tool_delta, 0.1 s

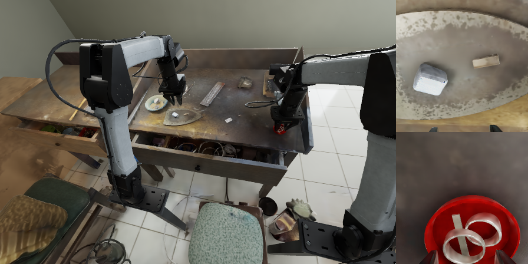R 270 531 405, 0 100 -3, 100 0 -9, 31. L -150 459 532, -1 100 -1, 99 0 -14, 29. Camera 559, -10 79 61, 99 12 0

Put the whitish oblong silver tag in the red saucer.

R508496465501501499499 L500500500500500500499
